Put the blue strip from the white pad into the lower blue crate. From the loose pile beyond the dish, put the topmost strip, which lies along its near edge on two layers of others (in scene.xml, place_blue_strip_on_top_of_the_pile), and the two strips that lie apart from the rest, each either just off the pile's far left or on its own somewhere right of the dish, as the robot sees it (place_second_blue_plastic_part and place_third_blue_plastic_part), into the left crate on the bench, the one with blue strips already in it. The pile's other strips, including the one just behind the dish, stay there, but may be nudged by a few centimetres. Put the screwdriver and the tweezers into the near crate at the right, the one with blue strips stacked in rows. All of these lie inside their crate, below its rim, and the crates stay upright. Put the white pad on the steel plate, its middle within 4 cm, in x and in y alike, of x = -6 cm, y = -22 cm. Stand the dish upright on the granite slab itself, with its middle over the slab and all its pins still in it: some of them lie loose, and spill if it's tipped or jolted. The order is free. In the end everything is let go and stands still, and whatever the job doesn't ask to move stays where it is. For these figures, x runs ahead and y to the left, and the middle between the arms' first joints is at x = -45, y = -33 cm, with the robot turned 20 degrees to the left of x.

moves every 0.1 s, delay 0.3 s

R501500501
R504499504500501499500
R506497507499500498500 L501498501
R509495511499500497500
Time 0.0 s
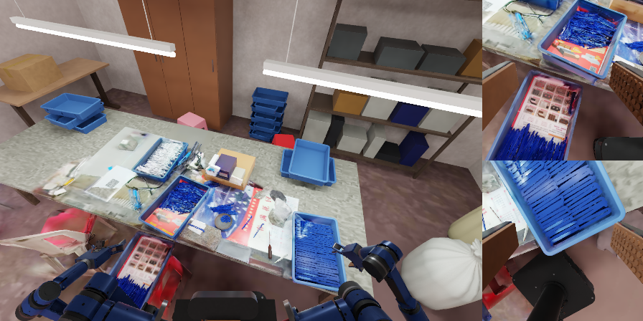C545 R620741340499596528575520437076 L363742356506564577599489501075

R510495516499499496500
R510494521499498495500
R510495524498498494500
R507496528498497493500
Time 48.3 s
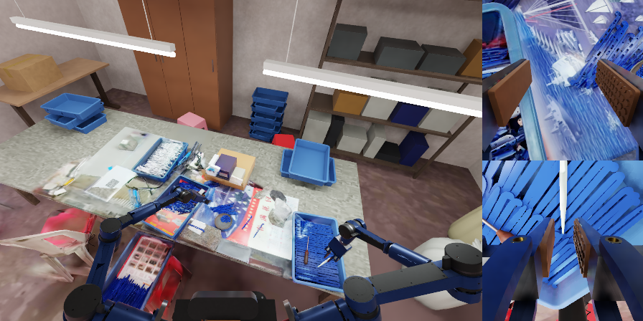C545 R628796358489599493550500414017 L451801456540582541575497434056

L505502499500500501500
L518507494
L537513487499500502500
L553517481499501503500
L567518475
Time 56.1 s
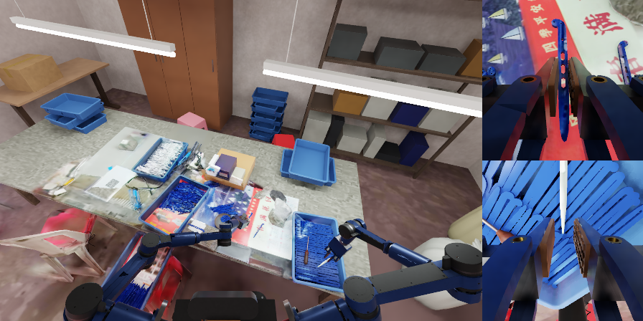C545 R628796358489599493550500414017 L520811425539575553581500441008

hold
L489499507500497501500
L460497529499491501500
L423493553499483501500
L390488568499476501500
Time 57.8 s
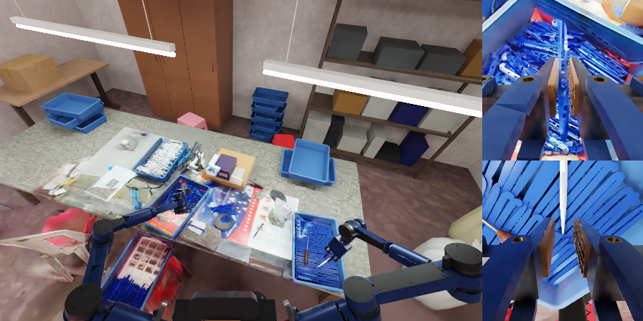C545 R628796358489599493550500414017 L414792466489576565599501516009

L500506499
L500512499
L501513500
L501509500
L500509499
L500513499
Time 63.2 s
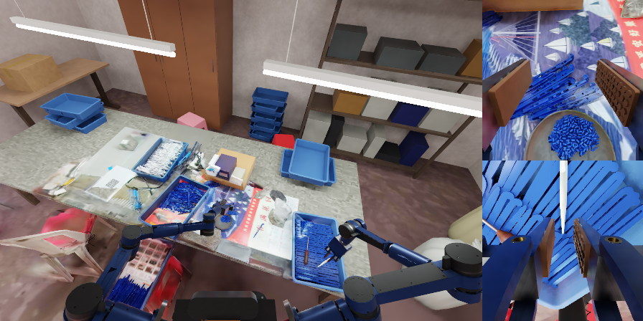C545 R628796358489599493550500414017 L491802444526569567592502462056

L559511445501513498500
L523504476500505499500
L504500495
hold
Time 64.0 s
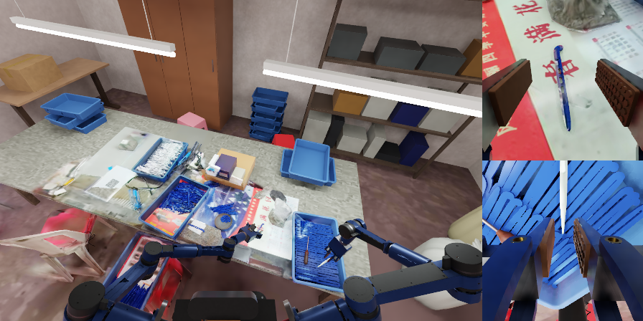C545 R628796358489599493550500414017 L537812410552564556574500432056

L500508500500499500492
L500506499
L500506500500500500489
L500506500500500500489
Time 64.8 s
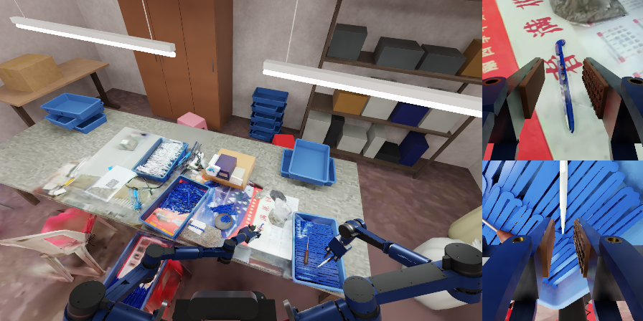C545 R628796358489599493550500414017 L536816411551564557574501433034

L500503500
L500503499
L500502499
L500502500
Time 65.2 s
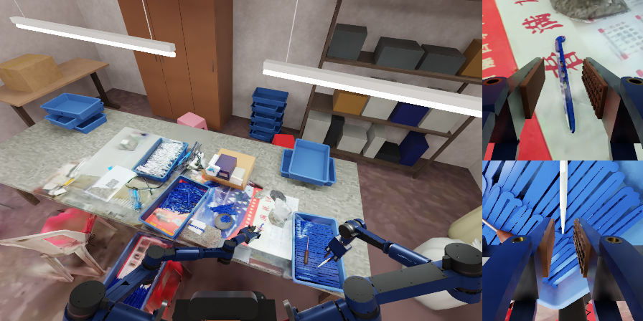C545 R628796358489599493550500414017 L536817411551564557574501433034

L500503500
L500503500
L500502500
L500502500
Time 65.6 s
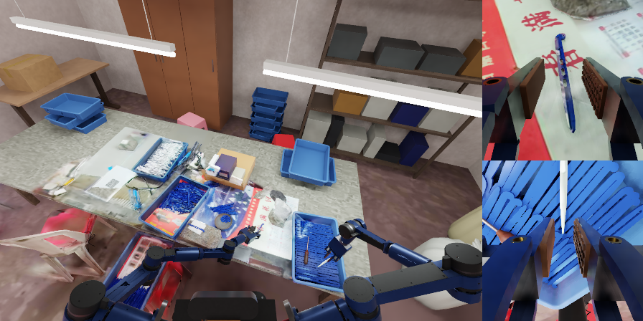C545 R628796358489599493550500414017 L536818411551564557574501433034

L500503499
L500502499
L500502500
L500503500
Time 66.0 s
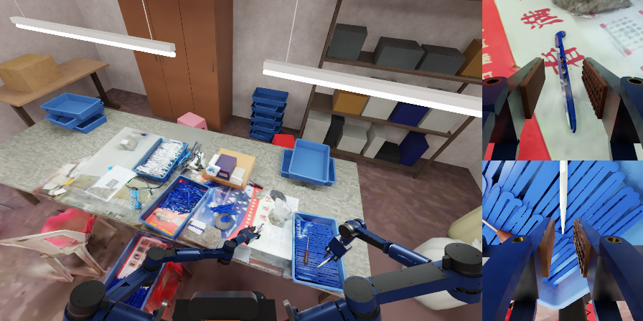C545 R628796358489599493550500414017 L536819411551564557574501433034

L500503500
hold
hold
hold
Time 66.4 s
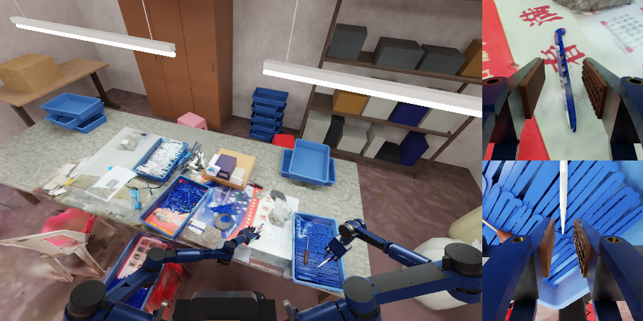C545 R628796358489599493550500414017 L536820411551564557574501433034

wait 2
L501501499
L502502499
L501503499
L500504500
L500504500
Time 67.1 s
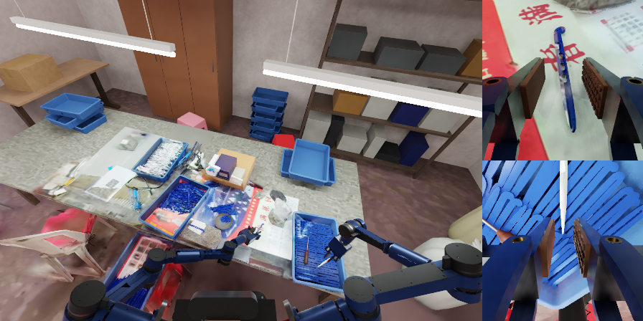C545 R628796358489599493550500414017 L537821411551564557574501433034

L500502500
L500501500500500500495
L500500500500500500495
L500500500500500500490
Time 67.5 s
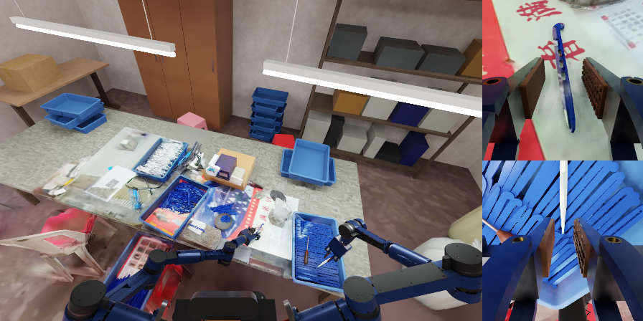C545 R628796358489599493550500414017 L537822410551564557574501433034

L500500500500500500490
L500500500500500500490
L500500500500500500490
L500500500500500500491
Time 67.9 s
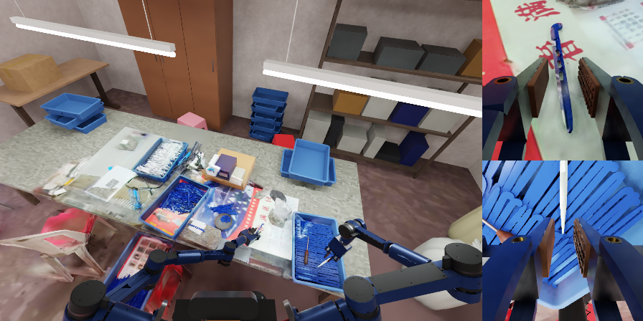C545 R628796358489599493550500414017 L537822410552564557574500433025

L500500500500500500492
L500500500500500500494
L500500500500500500495
L500500500500500500495
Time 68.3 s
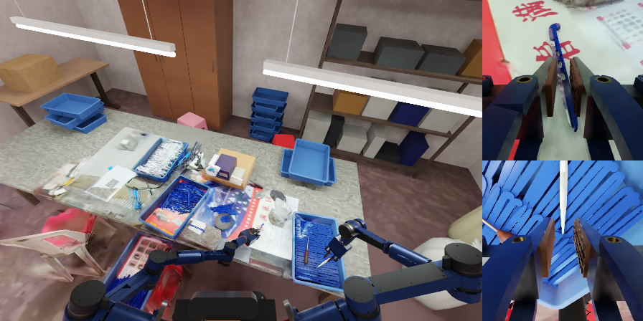C545 R628796358489599493550500414017 L538822410552564557574500433011

L500500500500500500495
L500498500500500500505
L500496500
L500492500
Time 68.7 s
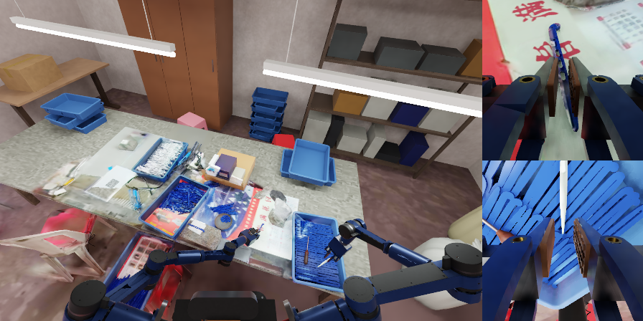C545 R628796358489599493550500414017 L538822410552564557574500433009

L500487500
L500485501
L500487501
L500488500
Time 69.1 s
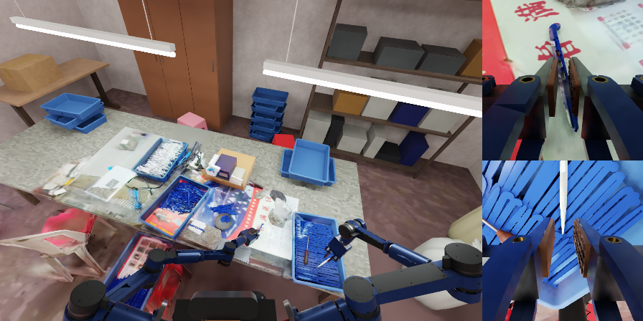C545 R628796358489599493550500414017 L537821409551564557574500433009

L500487500
L500486501
L500487501
L500488500
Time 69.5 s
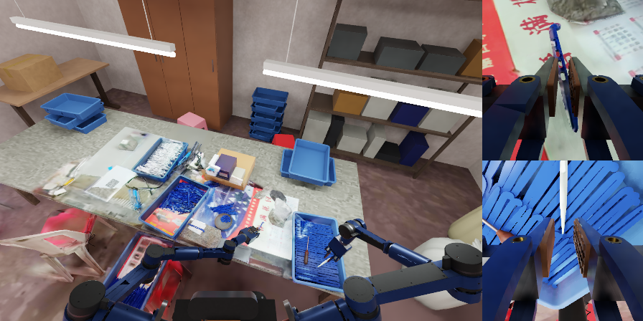C545 R628796358489599493550500414017 L537815409551564557574500433009

L500487500
L501485501
L501487501
L500494500
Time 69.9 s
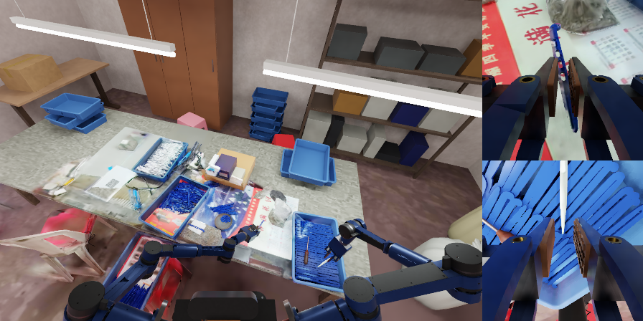C545 R628796358489599493550500414017 L537810409551564557574500433009

hold
hold
hold
L487500514499496501500
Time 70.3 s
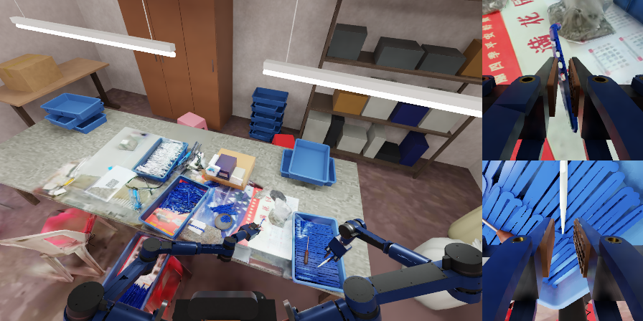C545 R628796358489599493550500414017 L537806410551564557574500433009

L448501548499485502500
L399499587499472502500
L358494605499463502500
L411493562500478502500
L399487556501475501500
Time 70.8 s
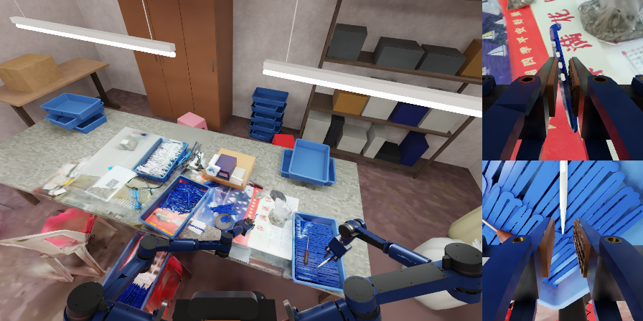C545 R628796358489599493550500414017 L521806423541566563584500446009

L345477571501461499500
L393482548501475500500
L409480531502479500500
L390476529502473499500
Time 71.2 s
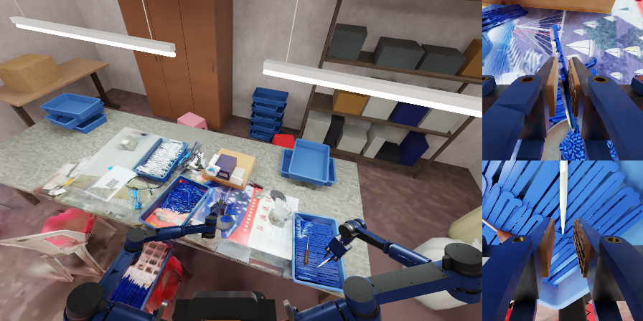C545 R628796358489599493550500414017 L468802455506567574600501490009

L416481520502480500500
L468492507501493500500
L495498501
hold
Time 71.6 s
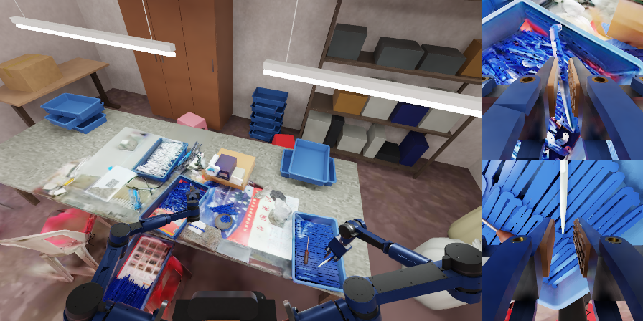C545 R628796358489599493550500414017 L422793469478565573596501528009

hold
hold
hold
L500507500
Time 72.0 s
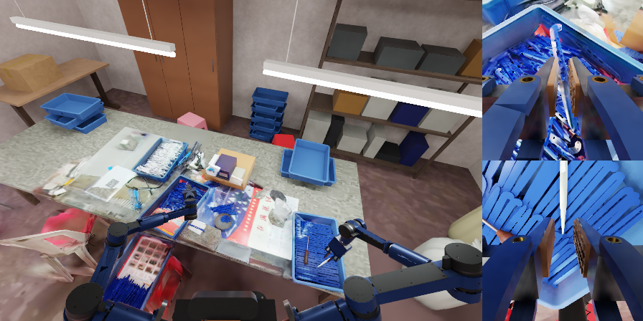C545 R628796358489599493550500414017 L419792470476564573595501531009

L500512500
L500513500
L501509499
L501509499
L500513500
L500515499
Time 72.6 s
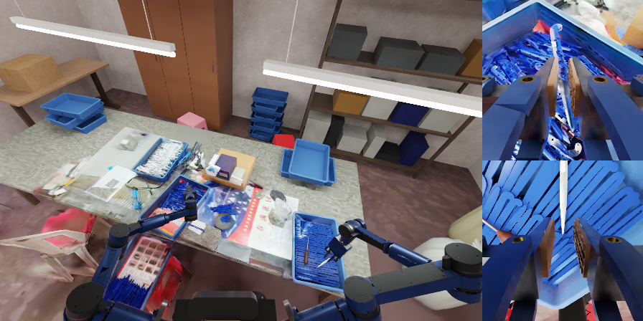C545 R628796358489599493550500414017 L419795470476564573595501531009

L500509499
L500509499
L501512500
L501515499
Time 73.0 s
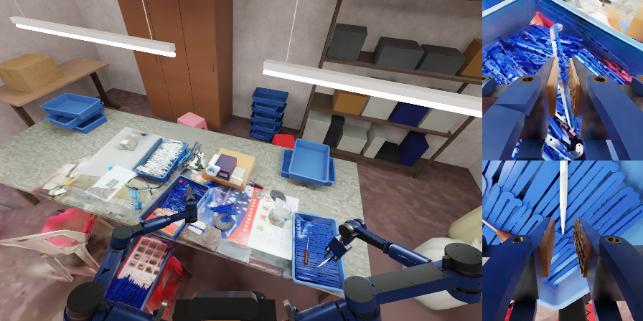C545 R628796358489599493550500414017 L419800470476564573595501531009

L500509499
L500509499
L500512500
L501514499
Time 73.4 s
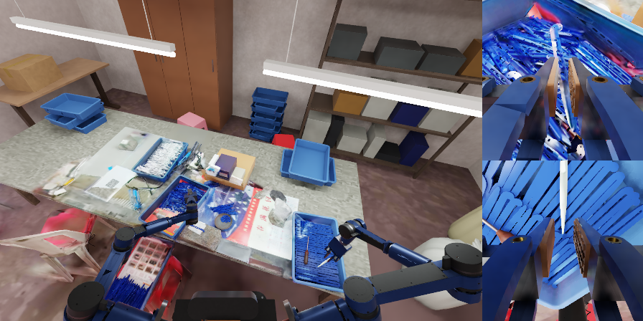C545 R628796358489599493550500414017 L419805470476564573595501531009

L501509499
L500506499
L500505500
L500503500500500500517
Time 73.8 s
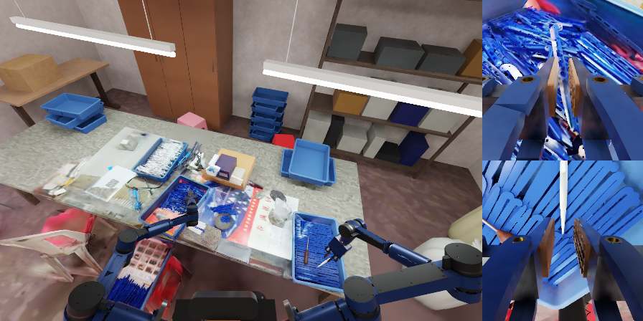C545 R628796358489599493550500414017 L419809470476564573595500531009

L500501500500500500517
L500500500500500500513
hold
hold
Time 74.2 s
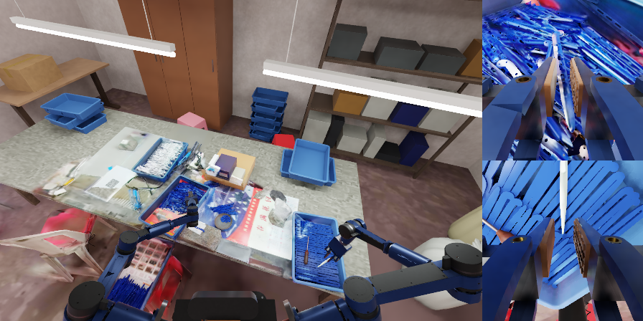C545 R628796358489599493550500414017 L419810470476564573595501531017

hold
hold
L501494500500500500517
L500488500500500500517
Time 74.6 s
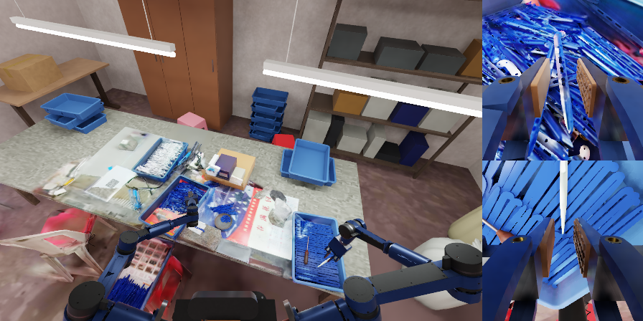C545 R628796358489599493550500414017 L419810470476564573595501531024

L500485501500500500512
L499488501
L500489500501500500517
L500487500500500500517
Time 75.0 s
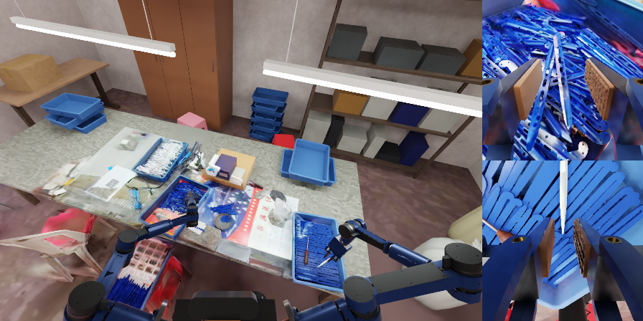C545 R628796358489599493550500414017 L419808469476565573595500531039

L500486501500500500511
L500489501
L500495500
hold
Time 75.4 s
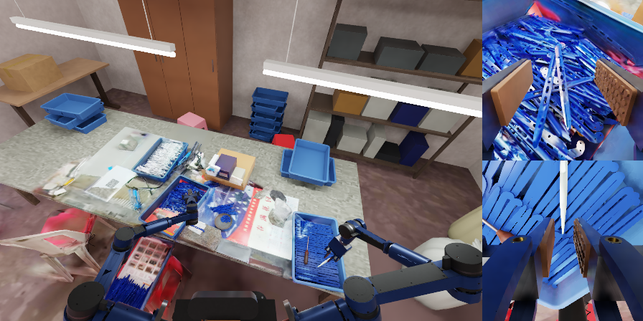C545 R628796358489599493550500414017 L419803469476564573595500531056

hold
hold
L501500498499498498500
L504499490498493495500
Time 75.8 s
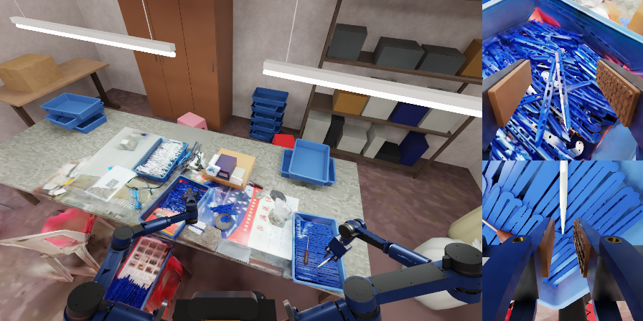C545 R628796358489599493550500414017 L419801469476564573595501531056

L509498479496488491500
L514498467493483488500
L518498455490479486500
L520496445489479488500
L522495436488479490500
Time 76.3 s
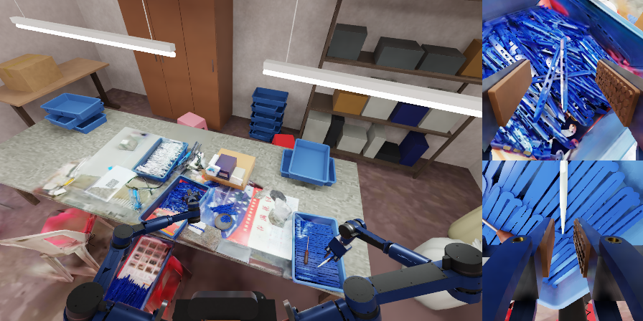C545 R628796358489599493550500414017 L421801462473570566589493545056

L520493434487480492500
L518491433487483495500
L514489440489486498500
L510490456491490499500
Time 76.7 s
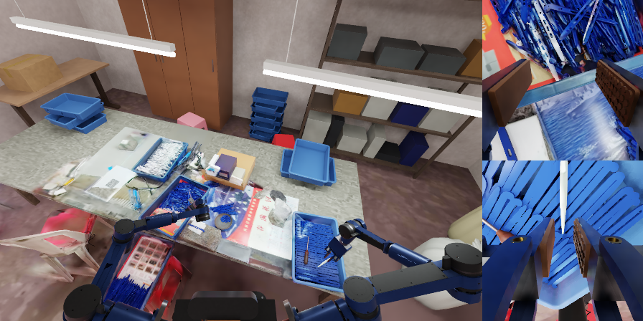C545 R628796358489599493550500414017 L429800437468585542567489573056

L506494474495495500500
L503497491
L501499498
hold
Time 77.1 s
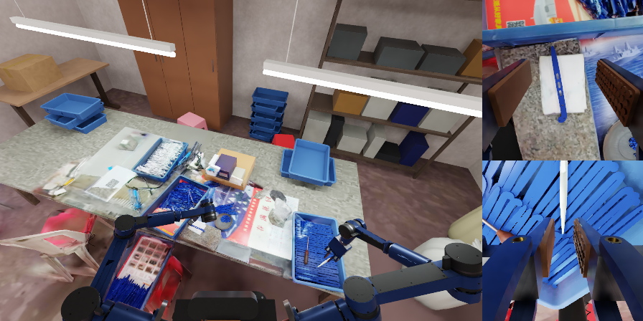C545 R628796358489599493550500414017 L435796414465591522551499586056

hold
hold
L500506500500500500488
L500512500500500500488
L500514500500500500492
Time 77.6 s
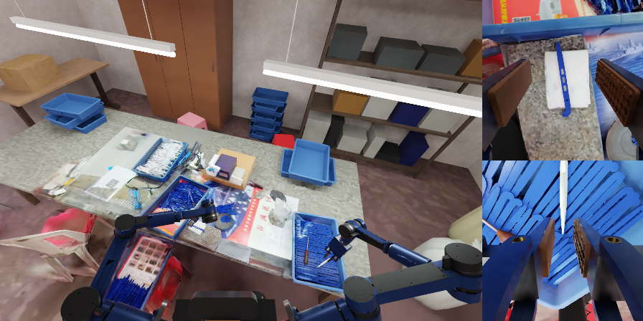C545 R628796358489599493550500414017 L435796412465591521551500586056

L500510499
L500509499499500500487
L500511500500500500487
L500511500500500500491
